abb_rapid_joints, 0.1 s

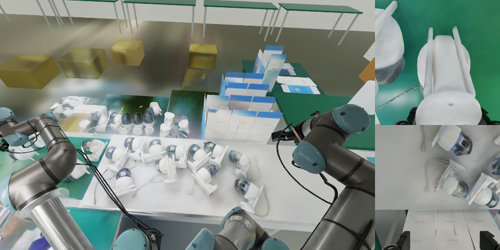R joints 45 -127 111 -96 -69 -41, 378 -319 544, 49 2 -87, -1 100 1, 87. L joints 140 -28 37 -122 -72 -36, 454 1131 251, 1 50 -87, -100 1 -1, 72. Camera -103 70 1098, 69 3 -72, 6 -100 3
T_ROB_R: MoveAbsJ [44.9,-126.6,111.5,-95.7,-69.2,-41.5], vmax, fine, tool0;
T_ROB_R: g_MoveTo 87.5;
T_ROB_L: MoveAbsJ [140.0,-28.0,36.5,-122.4,-71.7,-35.9], vmax, fine, tool0;
T_ROB_L: g_MoveTo 71.9;

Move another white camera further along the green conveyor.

T_ROB_L: MoveAbsJ [139.8,-27.6,37.3,-123.2,-71.2,-36.2], vmax, fine, tool0;
T_ROB_L: g_MoveTo 32.2;
